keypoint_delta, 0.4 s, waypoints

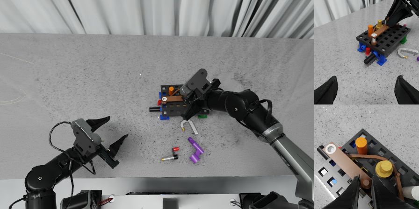R 103 626 278, -49 76 43, 66 0 75, 12. L -122 580 154, 63 37 68, 72 5 -70, 69. Camera 740, 0 93 37, 100 0 0

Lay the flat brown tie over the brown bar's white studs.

R500503503509502506494502489 L499499501505501495499503502
